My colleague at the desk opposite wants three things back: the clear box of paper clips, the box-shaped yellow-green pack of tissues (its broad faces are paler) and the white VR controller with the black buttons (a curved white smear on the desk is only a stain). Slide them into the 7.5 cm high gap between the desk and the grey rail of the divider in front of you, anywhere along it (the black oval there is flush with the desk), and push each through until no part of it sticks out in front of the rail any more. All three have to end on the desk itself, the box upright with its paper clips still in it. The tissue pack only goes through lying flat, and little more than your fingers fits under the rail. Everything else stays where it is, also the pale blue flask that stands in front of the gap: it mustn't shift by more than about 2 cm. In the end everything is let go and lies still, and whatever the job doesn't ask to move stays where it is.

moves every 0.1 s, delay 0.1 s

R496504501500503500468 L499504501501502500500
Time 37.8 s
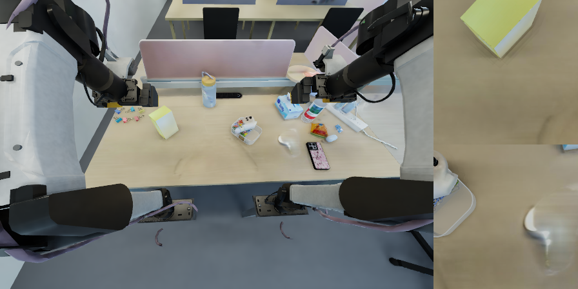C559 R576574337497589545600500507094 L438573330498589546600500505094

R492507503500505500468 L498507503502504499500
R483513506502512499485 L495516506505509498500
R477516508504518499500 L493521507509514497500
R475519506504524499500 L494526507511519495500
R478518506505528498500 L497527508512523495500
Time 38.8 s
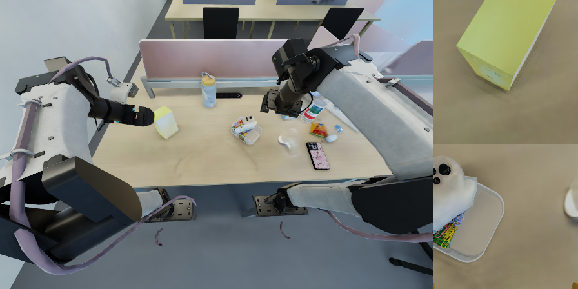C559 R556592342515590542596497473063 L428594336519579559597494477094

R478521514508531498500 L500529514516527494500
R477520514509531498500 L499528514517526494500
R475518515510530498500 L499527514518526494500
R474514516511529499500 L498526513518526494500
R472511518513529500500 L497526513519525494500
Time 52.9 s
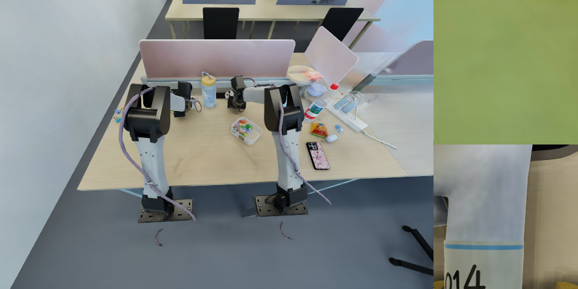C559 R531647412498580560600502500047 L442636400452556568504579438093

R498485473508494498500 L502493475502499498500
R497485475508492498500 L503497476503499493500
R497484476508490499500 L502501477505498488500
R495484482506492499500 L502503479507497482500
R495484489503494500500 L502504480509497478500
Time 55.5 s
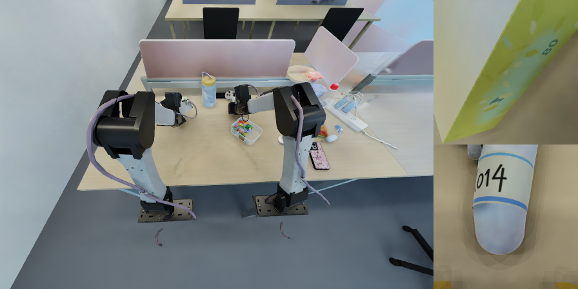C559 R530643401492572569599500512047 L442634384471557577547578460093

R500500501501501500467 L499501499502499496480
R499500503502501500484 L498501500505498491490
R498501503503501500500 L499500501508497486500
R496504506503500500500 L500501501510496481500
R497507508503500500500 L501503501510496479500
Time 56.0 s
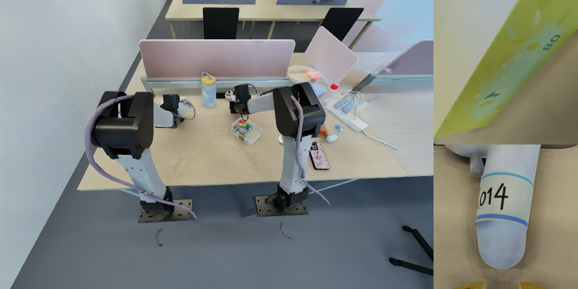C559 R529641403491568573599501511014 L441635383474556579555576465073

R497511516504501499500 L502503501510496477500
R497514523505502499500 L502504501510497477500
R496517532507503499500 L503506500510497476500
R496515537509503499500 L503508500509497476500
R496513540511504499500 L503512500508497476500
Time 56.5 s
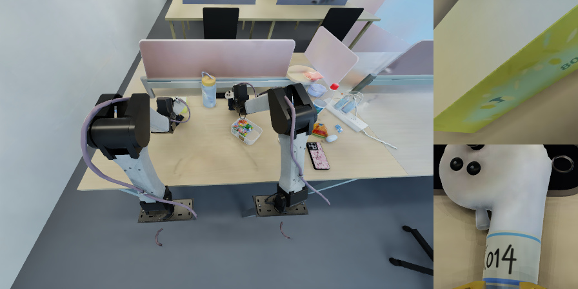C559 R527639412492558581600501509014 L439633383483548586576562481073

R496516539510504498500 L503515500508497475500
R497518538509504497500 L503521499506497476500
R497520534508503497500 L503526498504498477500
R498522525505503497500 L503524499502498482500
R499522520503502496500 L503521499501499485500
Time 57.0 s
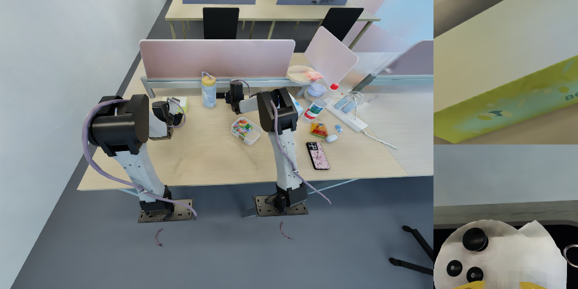C559 R525637430496540592600502504014 L438633383491537592592539494073

R499523517502502496500 L503519499501499487500
R499524516502502497500 L502519499501499488500
R499525513501502497500 L501520499499499490500
R499526510500501497500 L501520498499499492500
R499526509499501497500 L501518499499500493500
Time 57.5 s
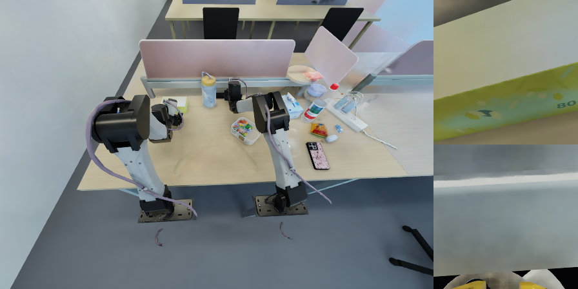C559 R524636436499533594600501501014 L438634384494533594596527497073

R499527505498500497500 L501519499501499489500
R500527502497500497500 L500521499504498484500
R500528500496500497500 L499523499505497479500
R500528500496500497500 L499527498504497477500
R500528500496500497500 L501524498501498483500
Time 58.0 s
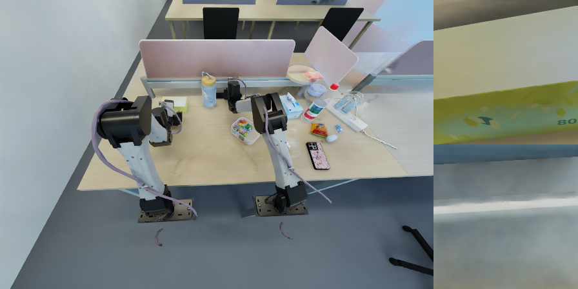C559 R524636438500530595600501500014 L437635384496523597600508503073

R500528500496500497500 L503521497498499489500
R500528498495499498500 L503517498497500494500
R501527497495499498500 L502515499498500497500
R501526496495499498500 L502515499
R501526496495499499500 L502515498
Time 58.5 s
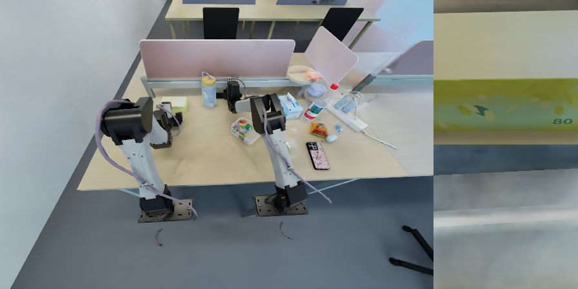C559 R524636439500529596600500500014 L437637384496523597600499504073

R501526496494499499500 L502513499
R501526496494499499500 L502506500
R501526496494500499500 L501502500
R501526496494500499500
R502526495494499499500
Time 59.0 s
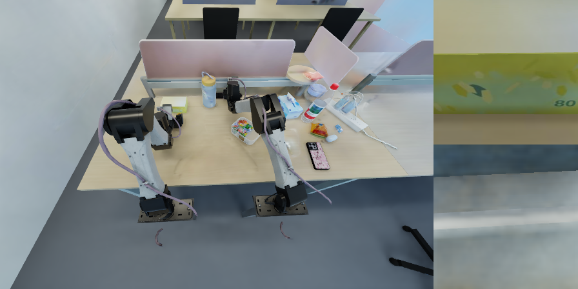C559 R524635439500528596600500500014 L437640383496525597600498504073

R502526495494499499500
R502526495494499499500
R502526495494499499500
R502526495494499499500
R501522495495499499500 L501500504
R501518495495499499500 L501500508
R501509491495499499500 L501499520
R501500487496499499500 L500496532501501501500
R502496475493498499500 L501493540503500501500
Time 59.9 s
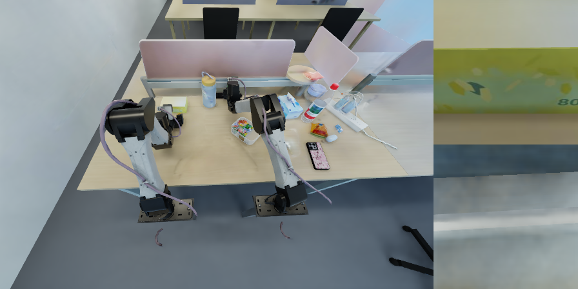C559 R524636439500529596600499500014 L437642386497526596600498504073

R503491464491497499500 L501493542503499501500
R502490458490497500500 L501494543503499501500
R501488457491496501500 L499494544503498501500
R500489457491496502500 L497493544504497500500
R501490457491496503500 L496492544504497500500
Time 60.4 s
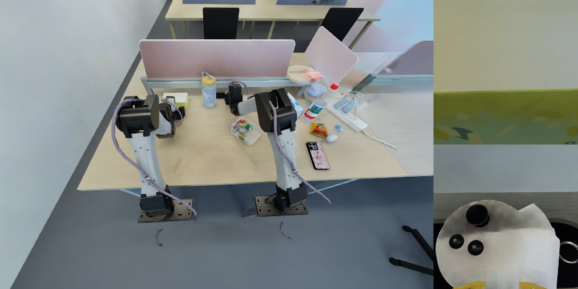C559 R526638425499542591600495503014 L437642402499524597600498502073

R500494457491496504500 L496493544503497500500
R500496458491496504500 L496492544503498501500
R498493471495497504500 L497492530503498501500
R495488484498498505500 L498492527503498501500
R495482494501499505500 L498494527502498500500
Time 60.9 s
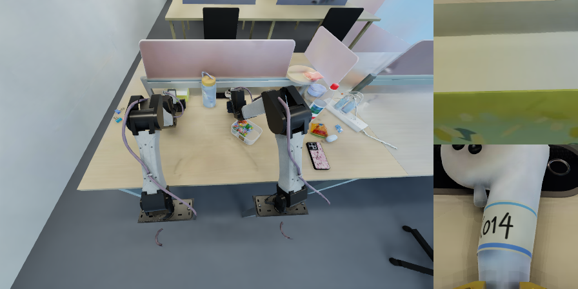C559 R527643410497555584600495507014 L436642417498522598600498502073

R496475499504499505500 L498494529502498500500
R497474499504500504500 L499493520
R497474499504500504500 L499493517502498500500
R497473500505500504500 L499493517
R497477501504500503500 L499493517
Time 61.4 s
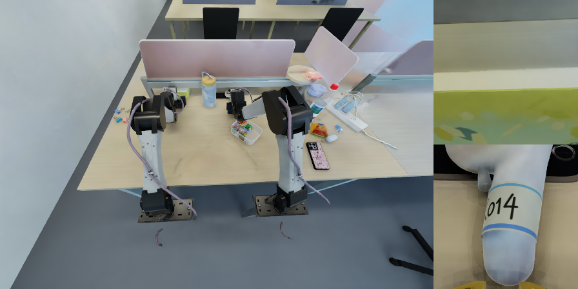C559 R527641409495555584600498507014 L436642426498521598600498502073

R498487501503500502500 L499493515
R499497500 L499493514
L499494514
L499494514
L499494513
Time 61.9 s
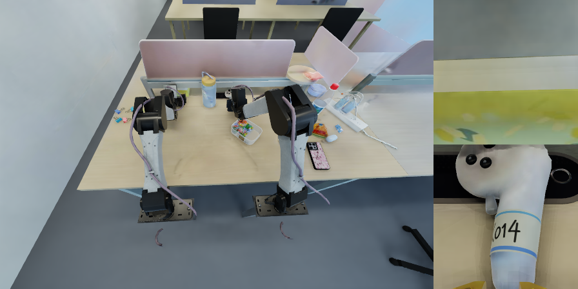C559 R526637409494553585600499507014 L436642429498521598600498502073

L499494510
L499494507
L499494506
L499494505
L499494505
L499494505
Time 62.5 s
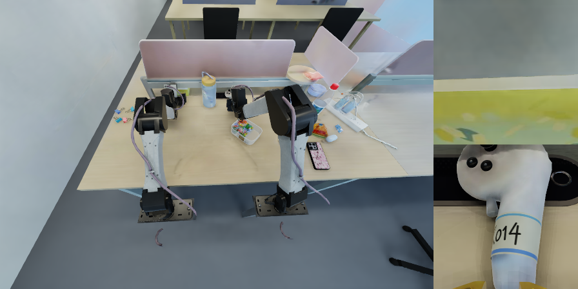C559 R526637409494552585600499507014 L435642431498521598600498502073

L500495504
L499497503
L499499501
hold
hold
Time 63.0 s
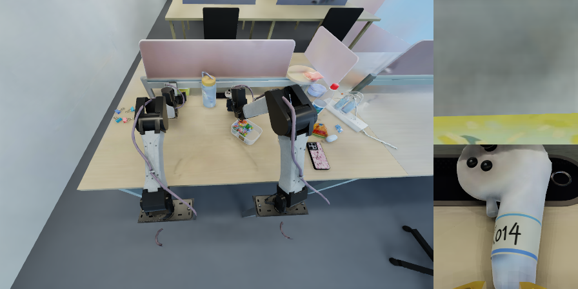C559 R526637409494552585600499507014 L435640432497520598600498504073

hold
R502504497497501499500 L500498493500500500520
R503507494496502499500 L501496485500500500520
R504514490493504500500 L502493472499500500510
R505519488491506500500 L502483463
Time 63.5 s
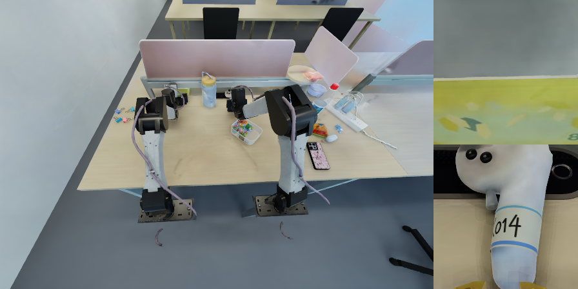C559 R526639408494554584600499507014 L435642430496520598600498504093

R505519492492507500500 L502475459499500501500
R505518497494506500500 L501469459500500501500
R505514503497505500500 L500463460501501501500
R504512507499504500500 L500460461501501502500
R503511510501503499500 L501461461501501502500
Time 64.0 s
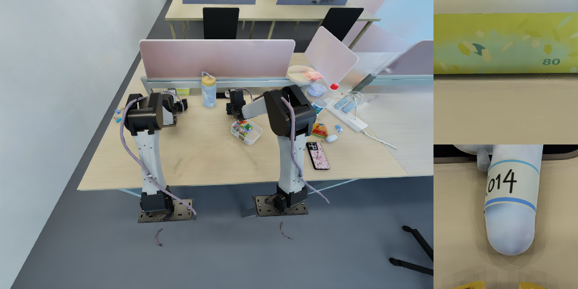C559 R527644404498561579600500503014 L437639412496527596600497505093

R502507513503503499500 L501463460501501502500
R502503518505502499500 L500466459500501502500
R502501522506502499500 L499467458499501502500
R502502528507502499500 L498473471
R503503532508502498500 L497479483
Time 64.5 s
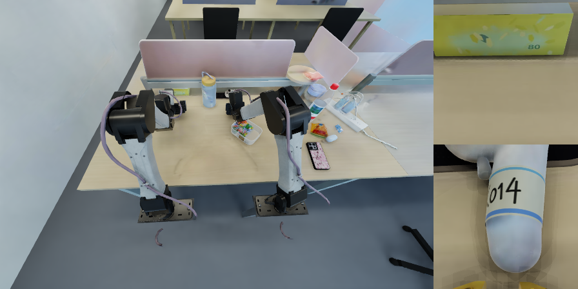C559 R526645408497557582600501502014 L439630399496530595600497505093

R505503536508502497500 L497489490
R506503538508502497500 L497493490
R506502540508502497500 L497492491
R509502541508503497500 L497492491
R512504530506503497500 L498491494
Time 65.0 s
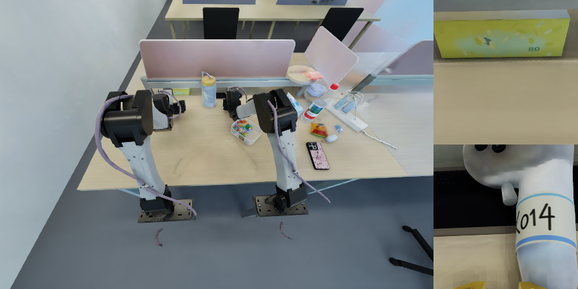C559 R522644421496546588600502504014 L438629397496530595600498505093

R513504527505503497500 L499492497
R512505527505503497500 L501496499
R512504528505503497500
R513506521503503497500
R513506518503503497500
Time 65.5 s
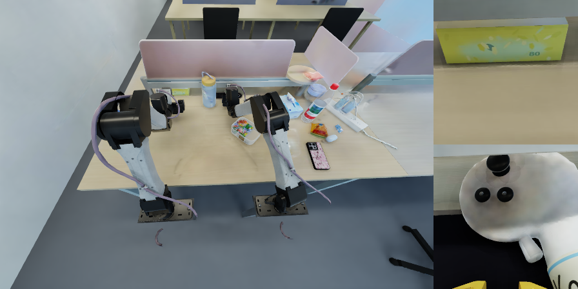C559 R521644430496539592600501504014 L438626396497529596600499504093

R513505518503503497500
R513505518503503497500
R514505517503503497500
R514506517503503497500
R514506517503503498500
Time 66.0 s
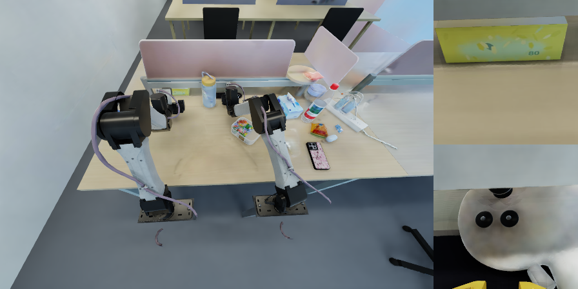C559 R521643433496536593600501504014 L438627396497529596600499504093

R514506516502503498500
R514507513501503498500
R514506510501503498500
R514507508500503497500
R514508508500503497500
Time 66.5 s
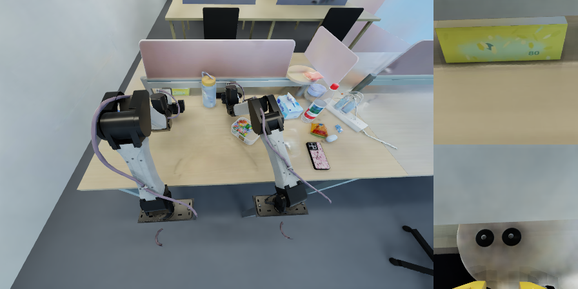C559 R521643436496534594600501504014 L438627396497529596600499504093

R514508508500503498500
R514508508500503498500
R513508505499502498500
R509505503
R503502501
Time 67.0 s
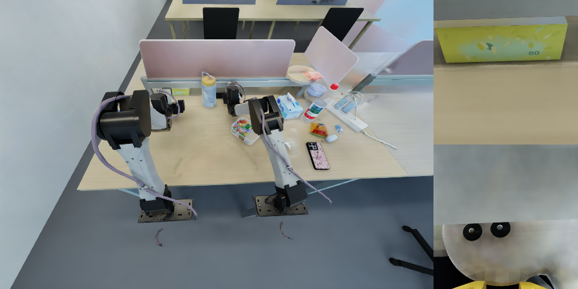C559 R524645438499534594600499502014 L438627396497529596600499504093

hold
hold
hold
hold
R498498493500500500540
R497496485500500500540
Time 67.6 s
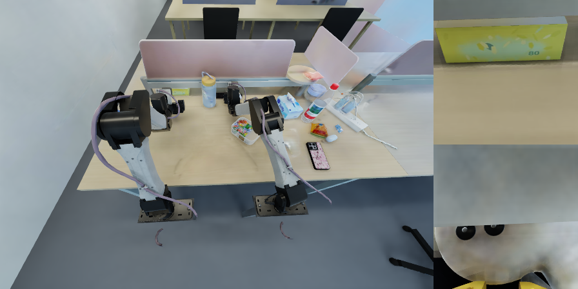C559 R525645438499534594600498501025 L438627396497529596600499504093

R497492472500501500522
R497486462
R494480457498502501500
R490474456498503502500
R490467457499505503500
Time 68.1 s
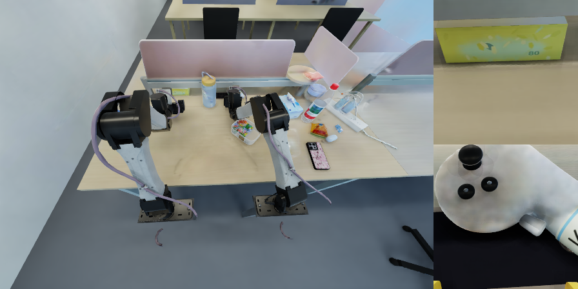C559 R527645427503537593600496499057 L438627396497529596600499504093

R492461459501507505500
R495457459501509505500
R497459459501510506500
R498461458500511506500
R499463457500511506500
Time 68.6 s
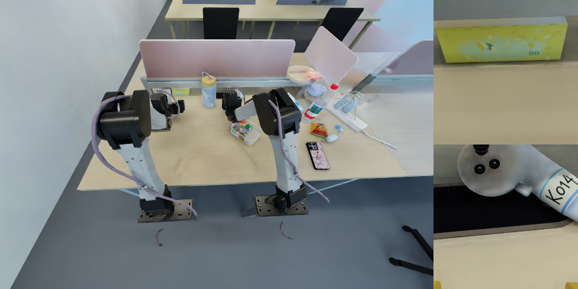C559 R524636411511542590599495490057 L438627396497529596600499504093

R500464457501512506500
R500465456501512506500
R501469455501512506500
R501473453502512507500
R502480452502512507500
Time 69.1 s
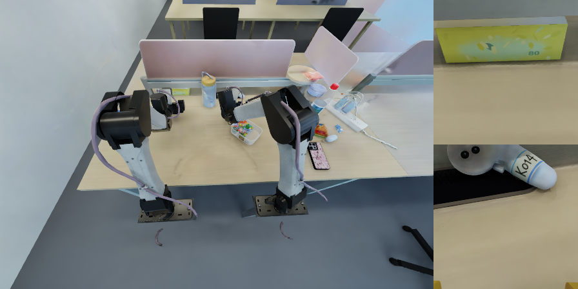C559 R524629396521547586598495479057 L438627396497529596600499504093

R503485451502513506500
R504489451502513506500
R504490452502513507500
R505491452503513507500
R504491453504513508500
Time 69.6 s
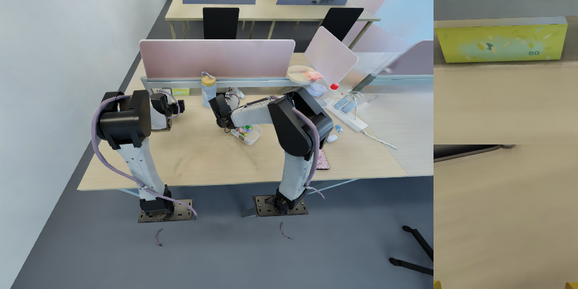C559 R524628377532553579594493466057 L438627396497529596600499504093

R504491453504513508500
R504492454504513508500
R504492454505514509500
R504492455506514509500
R502495458507514510500
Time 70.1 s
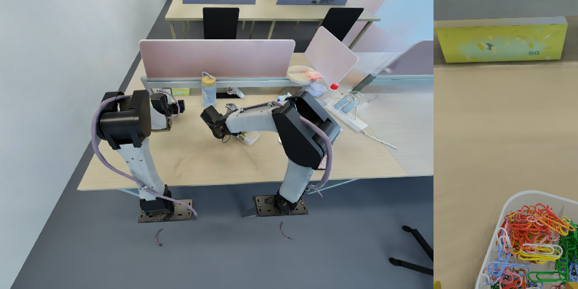C559 R526630359542557571589488457057 L438627396497529596600499504093

R500498461508515511500
R499505470508515512500
R497511481508514512500
R497516488506512510500
R498513491504508507500
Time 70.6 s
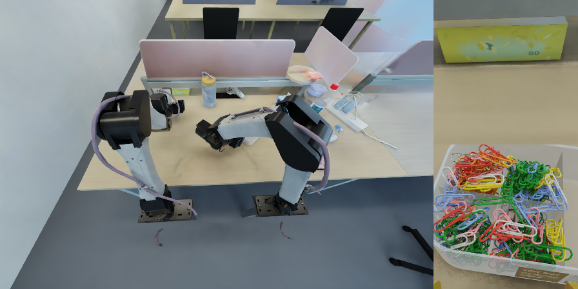C559 R527633347550559564582493443057 L438627396497529596600499504093

R496511494503506506500
R496510496503504505500
R497511496502504503500
R498510496501503503500
R497509497501503503500
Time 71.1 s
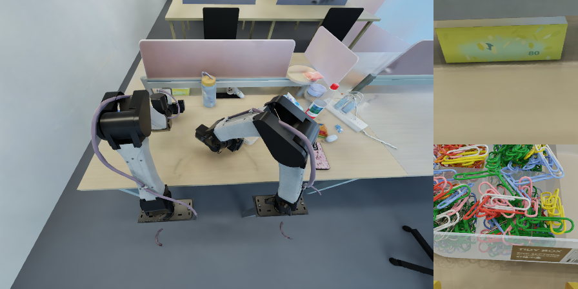C559 R527639345552560561578496437057 L438627396497529596600499504093

R497508497501502503500
R498508497501502503500
R499508496501502502500
R499505497501502502500
R498503498502502502500
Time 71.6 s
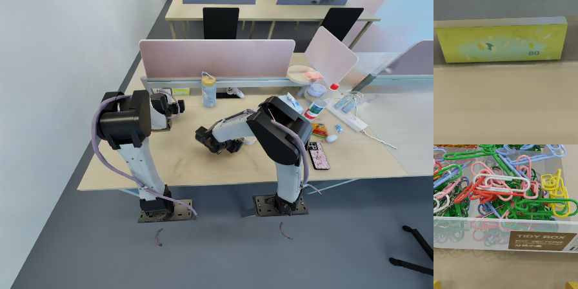C559 R527642345553561559576495436057 L438627396497529596600499504093

R497500498502501503500
R498499498502501502500
R499499497
R499499498
R498499498
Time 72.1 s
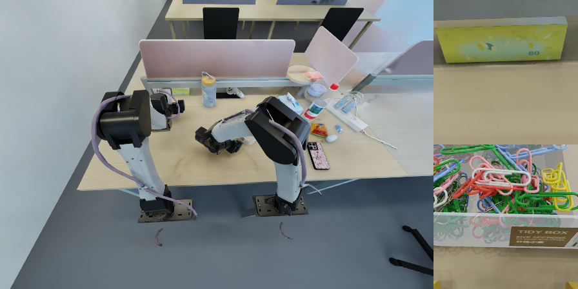C559 R527643345553561559576496435057 L438627396497529596600499504093

R499499498
R499499498
hold
hold
hold
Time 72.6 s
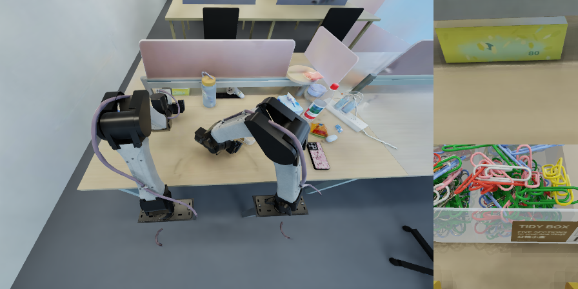C559 R526643344553561559576498434057 L438627396497529596600499504093

hold
R503499502
R506499505
R513499512
R519499517
R529497522500498497500
R532494524500494495500
R536492523500487492500
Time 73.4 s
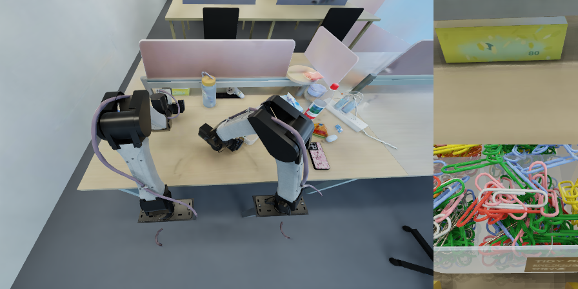C559 R529645350550561562576504435057 L438627396497529596600499504093

R539492523499482489500
R541493521497478486500
R540496521496476484500
R535500521494474483500
R531503522494473483500
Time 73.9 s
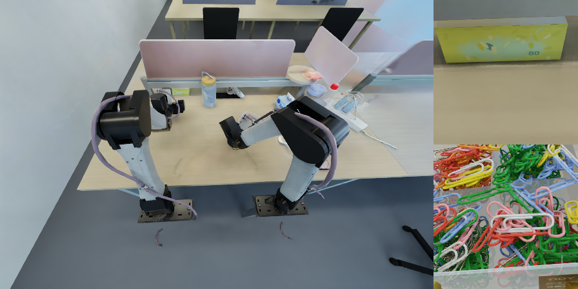C559 R542642362537552577586512451057 L438627396497529596600499504093

R525504525494472485500
R521505527496471487500
R516508529496470489500
R513513529496469490500
R508515530497469492500
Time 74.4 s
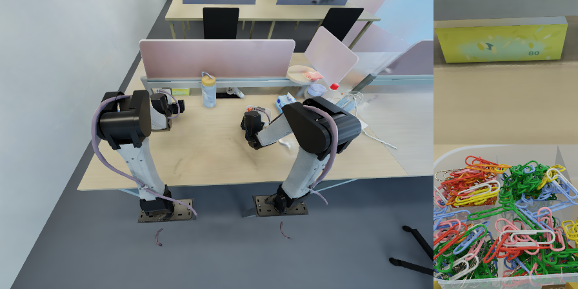C559 R553639375520546587597505475057 L438627396497529596600499504093

R503511534500468494500
R498505540503467496500
R496498545505467498500
R492496546506468498500
R489495545507469499500
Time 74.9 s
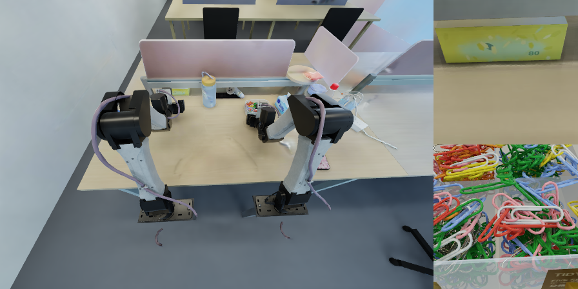C559 R558643390495546589600501505057 L438627396497529596600499504093

R485498543507474499500
R484500541506479500500
R482500540506487500500
R482499539506494501500
R483499539506504500500
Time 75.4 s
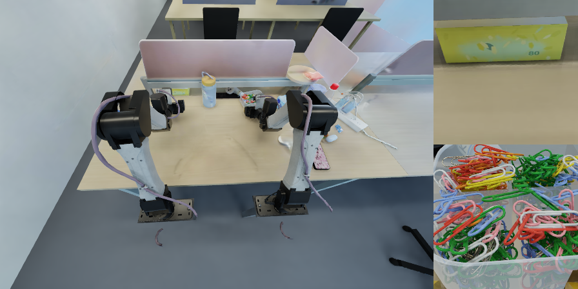C559 R554643408475538589596500527057 L438627396497529596600499504093

R480500539506511501500
R481501540505514501500
R488502542505516501500
R499501541504514501500
R504502536503510501500
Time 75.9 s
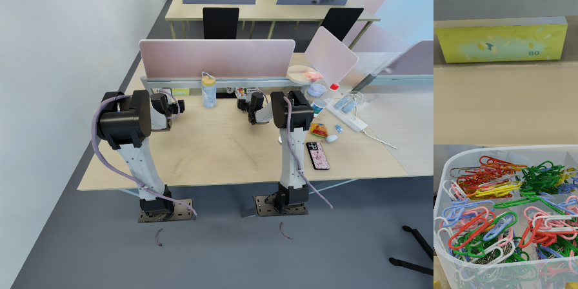C559 R545642424486531594599498515057 L438627396497529596600499504093

R505501529502506501500
R503501519501503501500
R502502516
R501504516
R500504516
